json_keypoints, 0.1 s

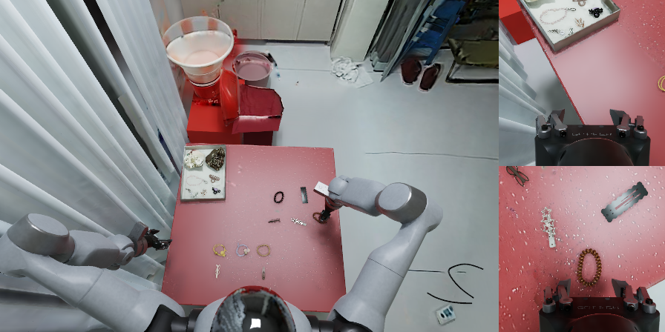R 466 -301 55, 0 0 -100, 86 -51 0, 62. L 329 382 112, 40 -22 -89, -48 -88 0, 71. Camera 33 3 1357, 46 3 -89, 5 -100 -1
{"right": {"points": [465.9, -300.4, 174.6, 430.6, -279.4, 54.6, 500.9, -321.6, 54.6]}, "left": {"points": [280.5, 408.5, 218.3, 306.9, 342.1, 111.7, 350.9, 421.6, 111.8]}}

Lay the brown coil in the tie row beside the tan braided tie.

{"right": {"points": [469.9, -293.9, 146.6, 434.5, -274.0, 26.5, 505.4, -314.1, 26.6]}, "left": {"points": [280.3, 408.4, 218.1, 306.7, 342.0, 111.6, 350.6, 421.6, 111.6]}}
